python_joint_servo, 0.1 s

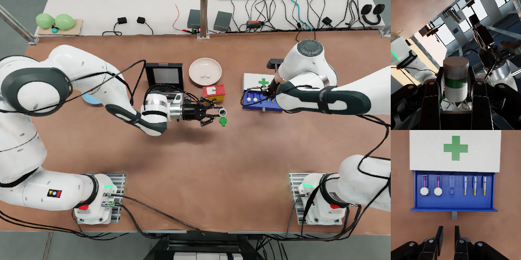R joints -31 -7 60 -145 1 145 34, 419 -312 164, 10 -5 -99, -10 -99 4, 20. L joints -7 38 -37 -127 -123 119 30, 337 -63 184, -1 -100 0, 82 0 58, 34. Camera -11 32 940, 33 2 -95, -1 -100 -3
right.servo_j([-0.534, -0.127, 1.052, -2.536, 0.018, 2.529, 0.596])
right.gripper.move(0.020)
left.servo_j([-0.130, 0.664, -0.640, -2.211, -2.149, 2.077, 0.521])
left.gripper.move(0.034)

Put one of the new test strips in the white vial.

right.servo_j([-0.586, 0.190, 0.929, -2.542, -0.527, 2.720, 0.911])
left.gripper.move(0.000)
